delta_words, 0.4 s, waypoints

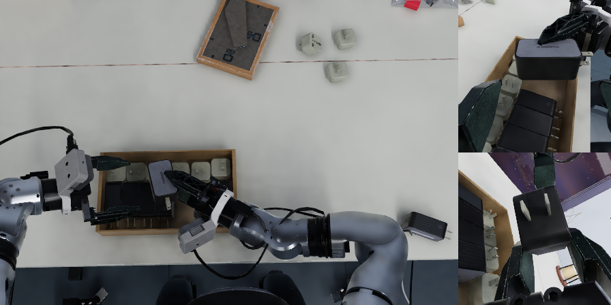R -98 792 214, -87 2 49, 11 -97 24, 29. L -163 770 198, 91 36 21, 28 -18 -94, 79. Camera 917, 0 95 31, 100 0 0

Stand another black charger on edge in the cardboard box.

R left 1 up 4 near 2 tipleft 1 close 11 L right 34 down 12 away 7 tipaway 0
